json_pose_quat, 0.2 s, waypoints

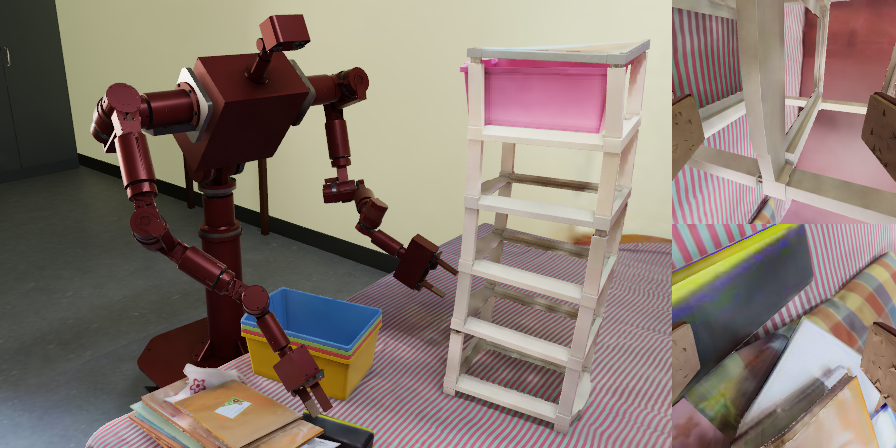R 600 -235 117, 70 10 -71, 71 -18 68, 74. L 552 272 256, 88 28 -39, 37 12 92, 74. Camera 1510 -999 1000, -70 63 -34, 67 75 0
{"right": {"position": [0.600, -0.235, 0.117], "rotation": [0.208, 0.696, 0.607, 0.321], "gripper": 0.074}, "left": {"position": [0.552, 0.272, 0.256], "rotation": [0.326, 0.493, 0.672, 0.446], "gripper": 0.074}}

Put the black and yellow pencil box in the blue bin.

{"right": {"position": [0.603, -0.237, 0.114], "rotation": [0.206, 0.700, 0.603, 0.323]}, "left": {"position": [0.552, 0.273, 0.255], "rotation": [0.324, 0.496, 0.674, 0.441]}}
